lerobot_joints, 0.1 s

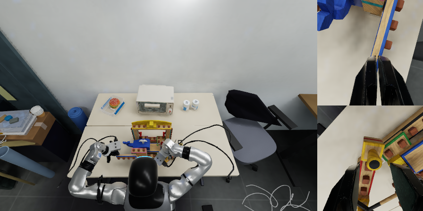R joints -115 -75 85 -35 25 22 80, 209 -104 141, -1 1 -100, 67 75 0, 35. L joints -43 105 -21 -17 -48 34 -70, 231 194 139, 12 -48 -87, -97 -24 0, 2. Camera -111 -44 1030, 63 -2 -78, -2 -100 1
{"right_j1.pos": -115.0, "right_j2.pos": -74.6, "right_j3.pos": 85.0, "right_j4.pos": -34.9, "right_j5.pos": 25.0, "right_j6.pos": 22.4, "right_j7.pos": 80.3, "right_grip.pos": 42, "left_j1.pos": -42.8, "left_j2.pos": 104.6, "left_j3.pos": -21.4, "left_j4.pos": -17.2, "left_j5.pos": -47.7, "left_j6.pos": 34.4, "left_j7.pos": -69.7, "left_grip.pos": 3}

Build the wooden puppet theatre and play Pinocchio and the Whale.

{"right_j1.pos": -112.2, "right_j2.pos": -73.4, "right_j3.pos": 87.2, "right_j4.pos": -37.0, "right_j5.pos": 22.0, "right_j6.pos": 24.3, "right_j7.pos": 76.4, "right_grip.pos": 42, "left_j1.pos": -42.8, "left_j2.pos": 104.5, "left_j3.pos": -21.4, "left_j4.pos": -17.2, "left_j5.pos": -47.7, "left_j6.pos": 34.4, "left_j7.pos": -69.7, "left_grip.pos": 3}
